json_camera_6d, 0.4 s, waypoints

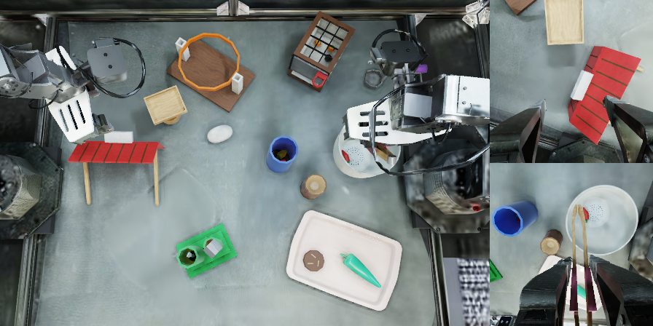R 213 -41 650, -9 10 99, 99 -6 10, 16. L -259 -94 694, 22 11 97, 39 90 -19, 64. Camera 845, 2 -21 -98
{"right": {"position": [0.213, -0.041, 0.650], "rotation": [-0.068, -0.993, 0.097, 0.993, -0.059, 0.100], "gripper": 0.016}, "left": {"position": [-0.259, -0.094, 0.694], "rotation": [0.892, -0.424, -0.158, 0.394, 0.900, -0.188], "gripper": 0.064}}

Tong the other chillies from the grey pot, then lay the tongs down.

{"right": {"position": [0.224, -0.039, 0.663], "rotation": [-0.142, -0.988, 0.059, 0.988, -0.138, 0.075], "gripper": 0.031}, "left": {"position": [-0.259, -0.094, 0.694], "rotation": [0.892, -0.426, -0.150, 0.397, 0.898, -0.189], "gripper": 0.065}}
